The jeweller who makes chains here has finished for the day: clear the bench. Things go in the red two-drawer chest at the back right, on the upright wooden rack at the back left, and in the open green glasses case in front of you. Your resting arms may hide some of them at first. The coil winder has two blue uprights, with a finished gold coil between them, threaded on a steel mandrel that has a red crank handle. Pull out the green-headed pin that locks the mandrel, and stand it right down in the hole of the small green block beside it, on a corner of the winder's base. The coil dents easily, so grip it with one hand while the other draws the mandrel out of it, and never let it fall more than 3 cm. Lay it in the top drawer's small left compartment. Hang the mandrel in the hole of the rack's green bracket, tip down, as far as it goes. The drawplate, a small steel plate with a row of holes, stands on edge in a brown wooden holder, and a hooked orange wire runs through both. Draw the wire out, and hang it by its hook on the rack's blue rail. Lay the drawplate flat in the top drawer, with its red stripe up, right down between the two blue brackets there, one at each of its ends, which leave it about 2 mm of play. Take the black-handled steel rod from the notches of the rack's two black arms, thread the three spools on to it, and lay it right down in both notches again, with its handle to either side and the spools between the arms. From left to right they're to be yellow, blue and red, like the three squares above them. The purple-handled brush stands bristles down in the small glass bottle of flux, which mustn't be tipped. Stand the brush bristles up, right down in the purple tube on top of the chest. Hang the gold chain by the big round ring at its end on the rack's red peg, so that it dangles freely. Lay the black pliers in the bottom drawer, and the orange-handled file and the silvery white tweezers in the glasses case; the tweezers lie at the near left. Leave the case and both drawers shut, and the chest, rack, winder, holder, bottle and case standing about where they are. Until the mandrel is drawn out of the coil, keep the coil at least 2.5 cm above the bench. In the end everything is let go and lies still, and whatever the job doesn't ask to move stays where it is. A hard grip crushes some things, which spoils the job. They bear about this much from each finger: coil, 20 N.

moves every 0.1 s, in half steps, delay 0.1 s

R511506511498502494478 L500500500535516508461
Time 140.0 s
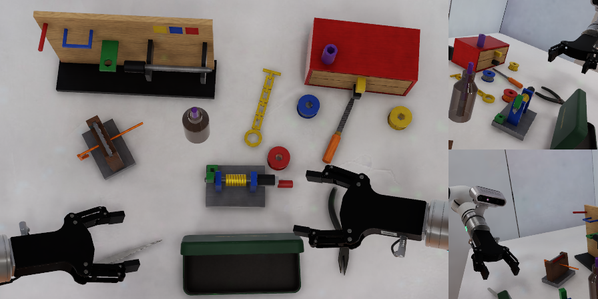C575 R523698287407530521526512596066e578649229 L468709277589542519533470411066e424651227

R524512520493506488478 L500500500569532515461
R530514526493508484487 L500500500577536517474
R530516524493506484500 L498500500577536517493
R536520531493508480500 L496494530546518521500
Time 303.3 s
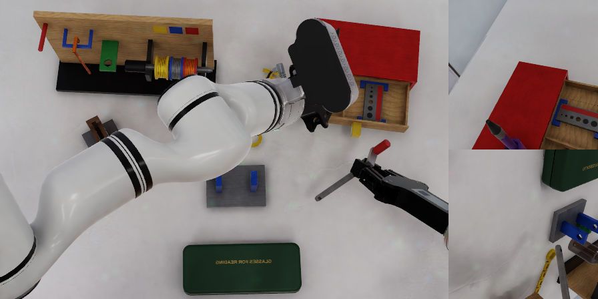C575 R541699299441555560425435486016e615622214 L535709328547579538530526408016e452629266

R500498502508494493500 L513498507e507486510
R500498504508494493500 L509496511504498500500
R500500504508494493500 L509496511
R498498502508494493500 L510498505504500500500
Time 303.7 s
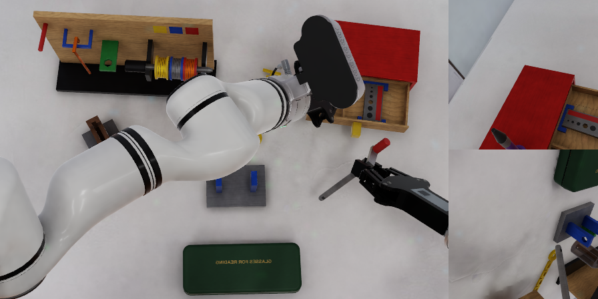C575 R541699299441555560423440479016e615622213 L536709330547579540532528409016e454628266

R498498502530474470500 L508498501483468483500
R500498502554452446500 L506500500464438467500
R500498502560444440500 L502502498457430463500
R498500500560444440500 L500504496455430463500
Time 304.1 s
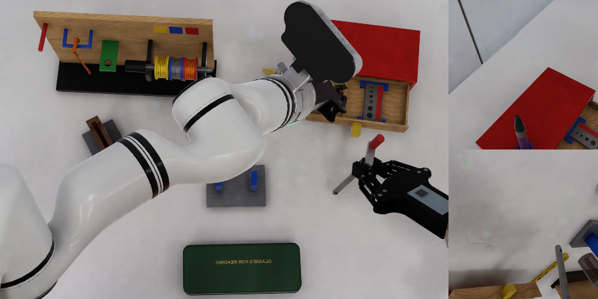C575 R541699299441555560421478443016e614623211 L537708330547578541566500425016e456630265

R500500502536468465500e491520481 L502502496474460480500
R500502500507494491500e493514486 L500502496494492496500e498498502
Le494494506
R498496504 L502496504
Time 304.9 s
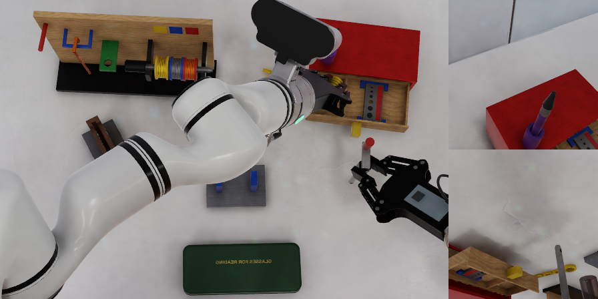C575 R541699299441555560428499431016e613626209 L537709330547578540577486438016e456630264

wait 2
L500510500
L498518500502498500500
L500522496
L502522496
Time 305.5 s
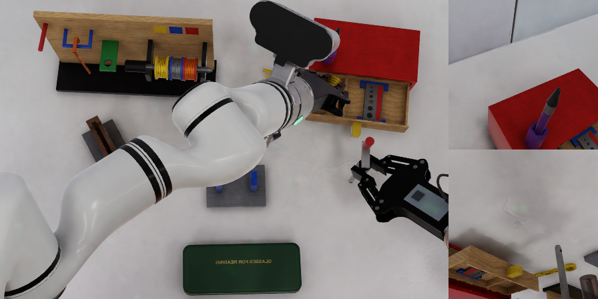C575 R541698299442555560428499431016e613626209 L537711330547578542578486438016e457631264

L500518498
L504508496e502490506
L504506498e501488508
L500506504
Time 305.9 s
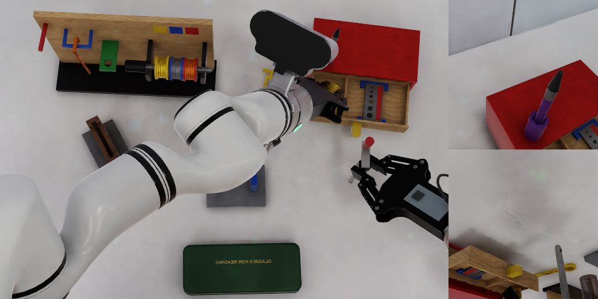C575 R541698299442555560428499431016e613626209 L537714330547578541577486438016e458631264

L498508502
L502512498
L504512498
L504506498
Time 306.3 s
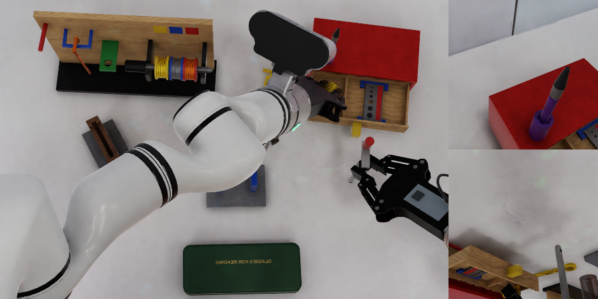C575 R541698299441555560428499431016e613626209 L536716330547578542578487438016e459630264

L504500498
hold
hold
hold
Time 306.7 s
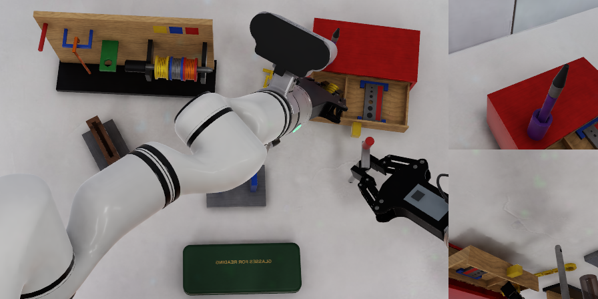C575 R541698299441555560428499431016e613626209 L537716330547578542578486438016e459631263

hold
L500500498500500500514
L500500498500500500506
hold
hold
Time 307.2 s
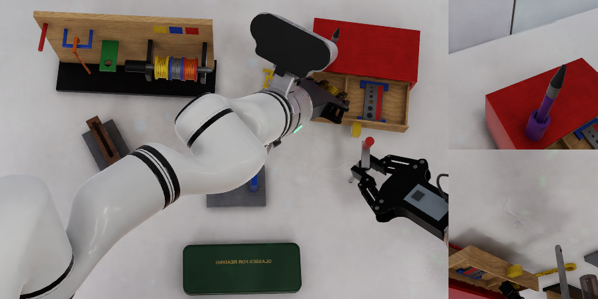C575 R541698299441555560428499431016e613626209 L537716330547578541577486438023e459631263

hold
hold
hold
L500472500
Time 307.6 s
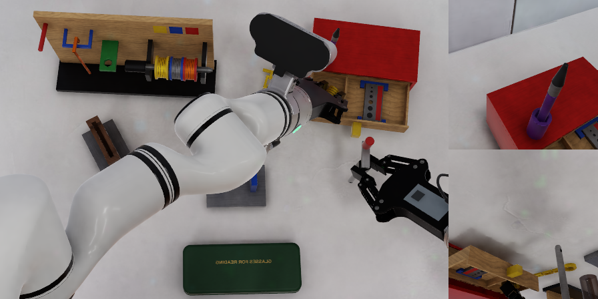C575 R541698299441555560428499431016e613626209 L537716330547578542578486438022e458630264

L500444500
L470450494493492509500
L439474482483482517500
L455488489491488513500
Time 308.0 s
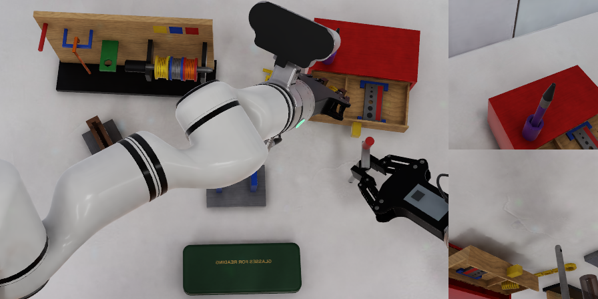C575 R541698299441555560428499431016e613626209 L531707327539584538583486445022e453627267

L459496487491486511500
L446506474485480515500
L436518473485478519500
L448522476489480517500e509486507
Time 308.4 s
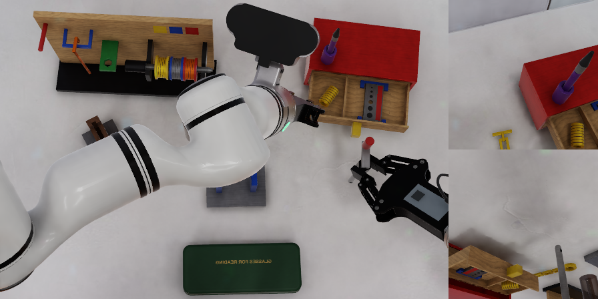C575 R541698299441555560428499431016e613626209 L519710322524591535591491460022e452625268

L462522479491486515500e510488505
L475518488493490511500
L479520489494490506500
L487520485496492504500
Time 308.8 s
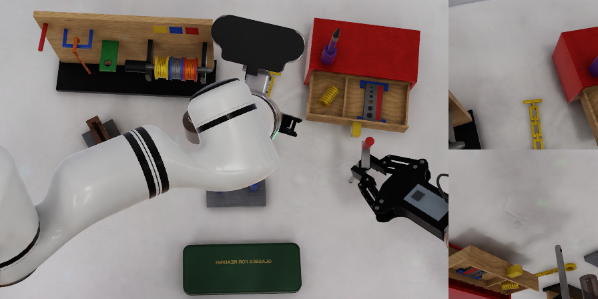C575 R541698299441555560428499431016e613626209 L514713320516593532594496467022e454625269

L487518489496494504500
L489516491496496504500
L491510493
L497508492498498502500e504490506
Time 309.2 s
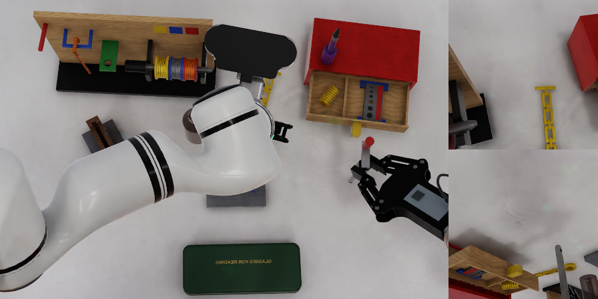C575 R541698299441555560428499431016e613626209 L511716318512594531595498470022e455625268

L494508494e507488508
L498502500500498502500
L498504498498498502500
L498506494498498502500
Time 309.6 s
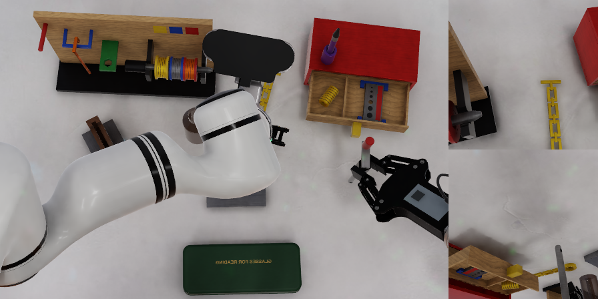C575 R541698299442555560428499431016e613625209 L509718317509595530596500473022e455624269

L500504494
L502502498
hold
hold
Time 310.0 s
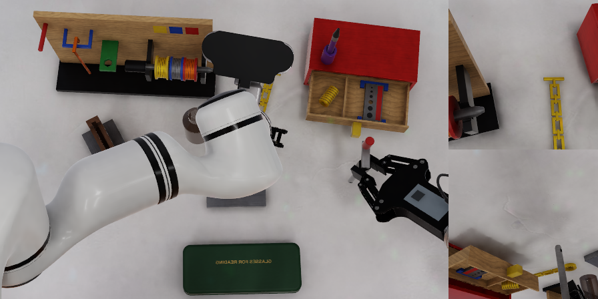C575 R541698299442555560428499431016e613625209 L509719317509595530596500473022e456624268

L504500498
L504500498
L504500498
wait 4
L502512502500500500516
L502524504500500500516
L500526502500500500510
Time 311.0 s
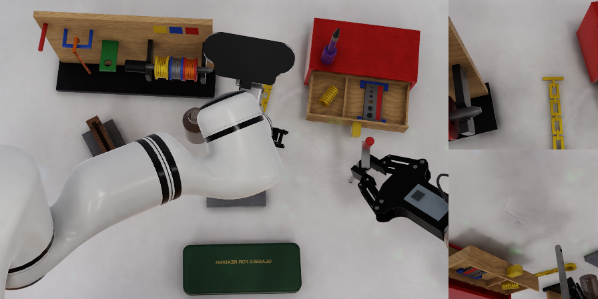C575 R541698299442555560428499431016e613625209 L509721317509595530596500473036e457625268

L502520500
L500516500
L500514500
L500512500
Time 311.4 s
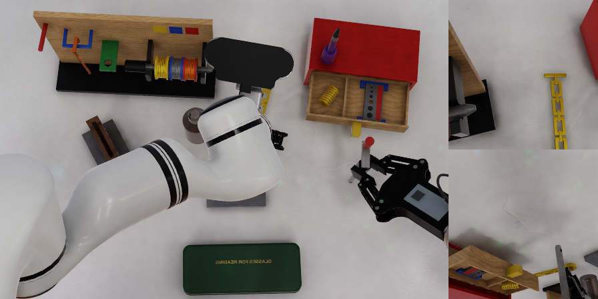C575 R541698299442555560428499431016e613625209 L510725318509595530596500473037e459626267

L500512500e508492503
L500512500e510492503
L500506506
L498504504
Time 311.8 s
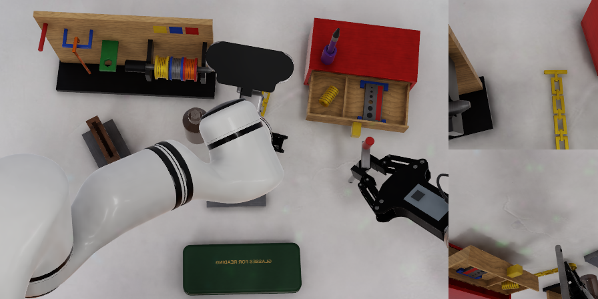C575 R541698299442555560428499431016e613625209 L510726318509595530596500473037e460626267

hold
hold
hold
hold
L500502500500498500463
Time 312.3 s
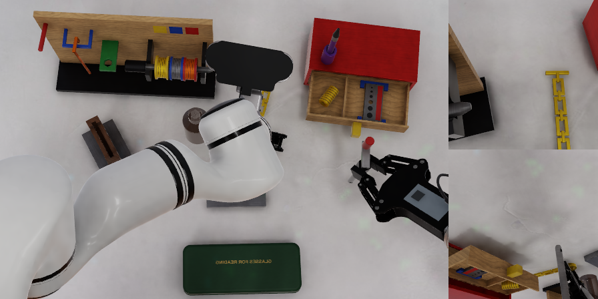C575 R541698299442555560428499431016e613625209 L510727318509595530596500473031e461626266

L500502500500498500463
L500500500500500500475
L500500500500500500476
L500500500500500500476
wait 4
L500466502500514504490
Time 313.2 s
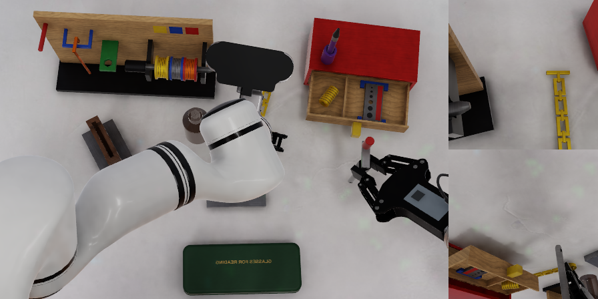C575 R541698299442555560428499431016e613625209 L510727318509595530596500473025e460624267

L500432504503530510490
L497416512505534512490
L493416515505532512490
L497416512503532510490
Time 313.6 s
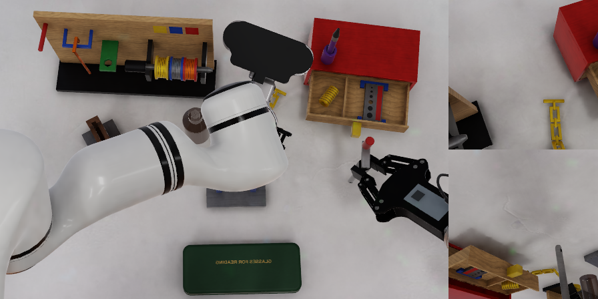C575 R541698299442555560428499431016e613625209 L510710318509595529585508448025e456616272

L499414512505534510490
L499414512505534512490
L499414512505534512490
L501414510505532510490
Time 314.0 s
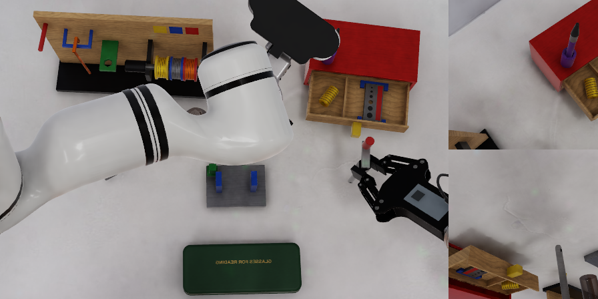C575 R541698299442555560428499431016e613625209 L511696319509595529571515431025e454608276

L499414508505532510490
L499414510505534512490
L501414510503534512490e502460504
L501414508503532510490e504464502
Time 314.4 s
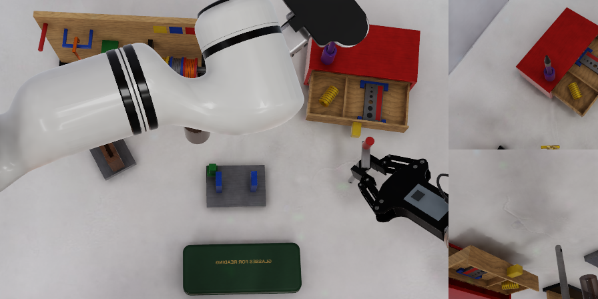C575 R541698299442555560428499431016e613625209 L511678320509595529549521415025e453598277

L498418506505532510490
L498450506507558520490
L500482504508584527490
L498498500508590529490
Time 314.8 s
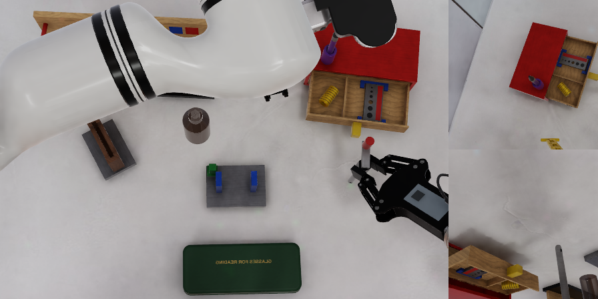C575 R541698299442555560428499431016e613625209 L511668321508595529495530405025e454592278

L500498500508590527490
L500498500508590527490
L500498502510590527490
L500496502510590527490e504506500
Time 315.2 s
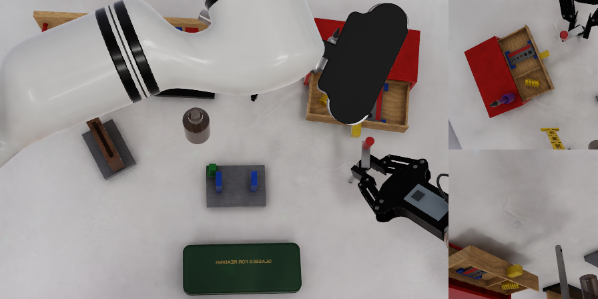C575 R541698299442555560428499431016e613625209 L511668321509595530430527434025e454591278

L500498500508590527490e506506500
L498504498508588529490
L498502500508590529490
L474492502515554515490
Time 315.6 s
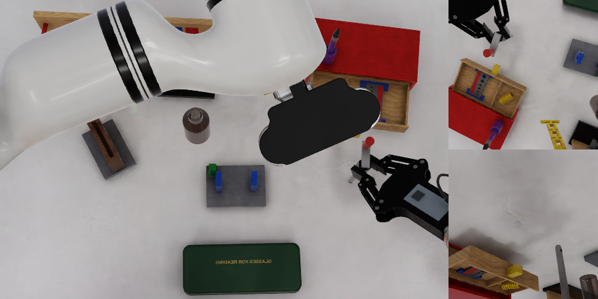C575 R541698299442555560428499431016e613625209 L511668321509595529401512489025e451591278

L442486504522516500490
L422488510522508500490
L421488514522508500490e405514493
L423490512524506498490e405518487
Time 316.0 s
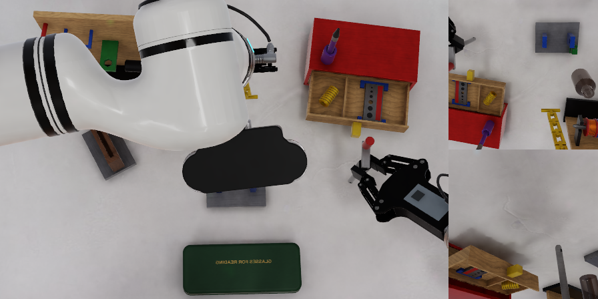C575 R541698299442555560428499431016e613625209 L500666321513590543401513502025e437591277

L422494510524504498490
L424496507524506500490
L422498508524508500490
L424500507522506500490
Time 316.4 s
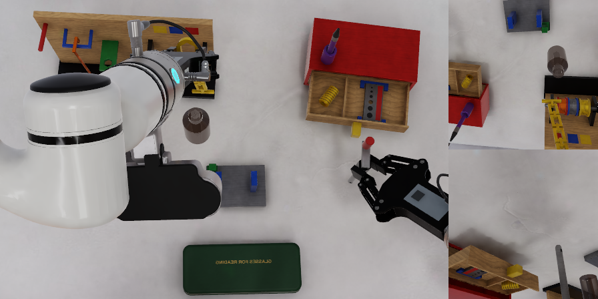C575 R541698299442555560428499431016e613625209 L483665322517580558401513511025e417594271

L422504508522504500490
L424508505524506502490
L424512503522504502490e423536437
L428516503522504500490e426544425
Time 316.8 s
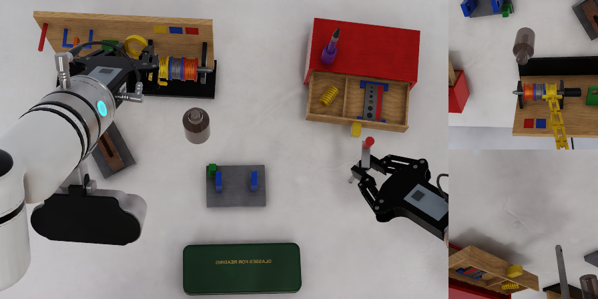C575 R541698299442555560428499431016e613625209 L471666324519570569402510517025e403598261

L426524503522504500490
L424530499522506502490
L428530499522504502490
L428534497520504505490e482652311
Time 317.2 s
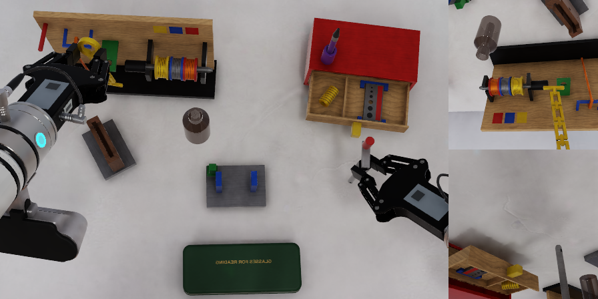C575 R541698299442555560428499431016e613625209 L457669325522557579403505524025e393610241

L427544493518500499490
L455536487507494491490
L468538494506498496490
L469536510514504499490e533544435
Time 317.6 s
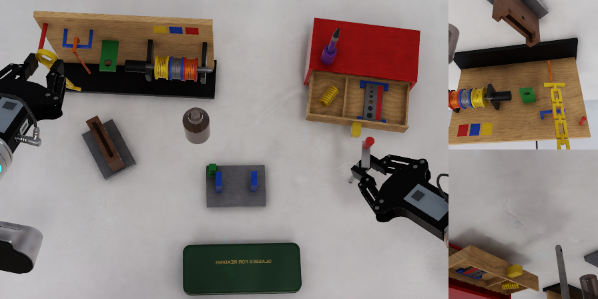C575 R541698299442555560428499431016e613625209 L447675325524548584404501527025e393629215

L452552507512500497490e534540441
L480528503506500496490
L494522506
L501524514
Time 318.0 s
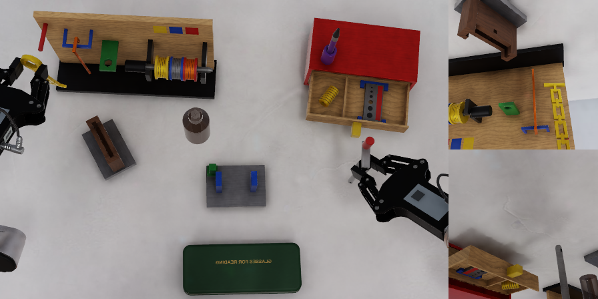C575 R541698299442555560428499431016e613625209 L440683327524544587403500526025e398635208

L499530512e522524502
L503522510e522522498
L503518508500498494490
L500514506
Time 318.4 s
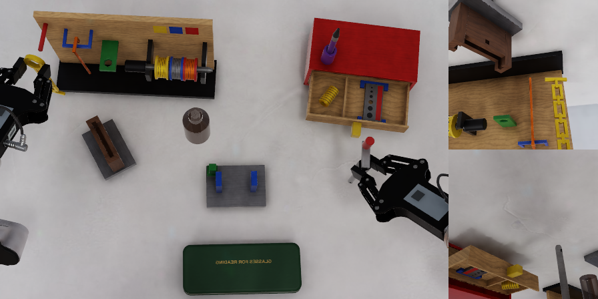C575 R541698299442555560428499431016e613625209 L439689329523545586403500526025e401638209

L503508508
L502508506
L504508504
L504508504e514512497
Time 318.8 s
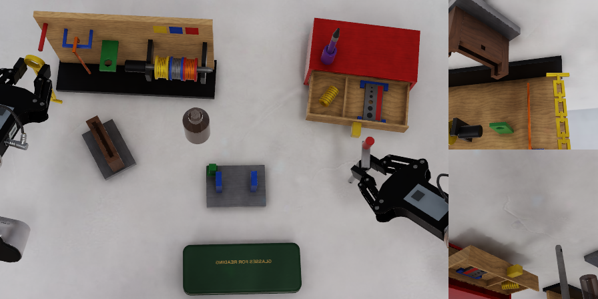C575 R541698299442555560428499431016e613625209 L439691330523544587403500526025e402639209

L504508504e516514497
L502506504500498494490
hold
hold
